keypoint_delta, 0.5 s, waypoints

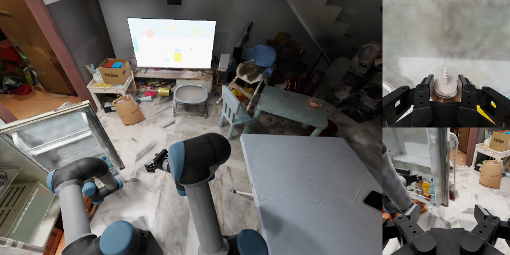R -227 895 564, -74 47 48, 55 0 84, 85. L -788 1177 667, -54 34 77, 82 -2 58, 38. Camera 1678, 2 72 69, 100 -3 0

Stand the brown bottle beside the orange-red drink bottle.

R500500500498500496503500504 L502518502469501478531499522
